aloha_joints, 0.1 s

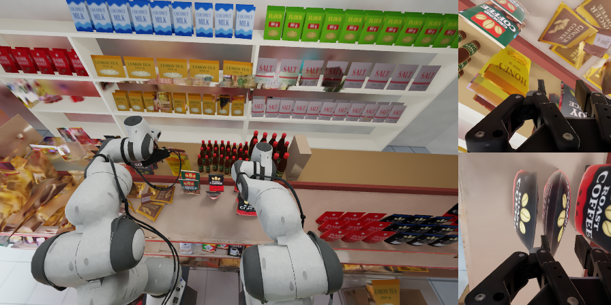R joints -24 -18 30 -141 11 126 87, 442 -190 256, 2 0 -100, 100 3 2, 35. L joints -1 -14 12 -127 3 122 -24, 512 344 354, 15 3 -99, -55 83 -6, 40. Camera -86 -43 1155, 65 0 -76, 3 -100 3
[-0.021, -0.237, 0.209, -2.211, 0.053, 2.130, -0.411, 0.45, -0.417, -0.314, 0.519, -2.469, 0.197, 2.196, 1.525, 0.40]

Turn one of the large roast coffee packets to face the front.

[-0.016, -0.311, 0.261, -2.230, 0.059, 2.116, -0.157, 0.46, -0.428, -0.281, 0.542, -2.449, 0.186, 2.192, 1.600, 0.40]
